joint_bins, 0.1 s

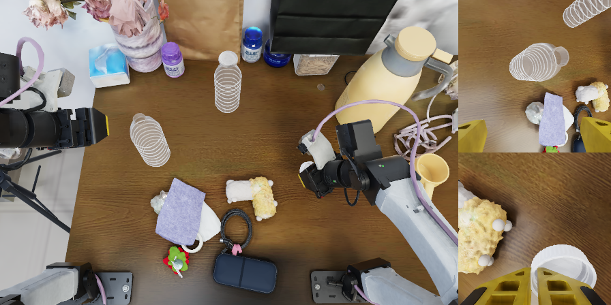R joints 13 70 46 -44 -19 -17, 245 -197 105, 27 40 -87, 59 -79 -18, 4. L joints 0 76 92 -80 20 -6, 273 251 291, 41 -35 -84, -6 -93 36, 67. Camera 1 1 852, 37 -2 -93, -1 -100 2

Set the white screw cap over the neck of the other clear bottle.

130 120 120 145 115 130 0 118 124 114 149 140 108 178
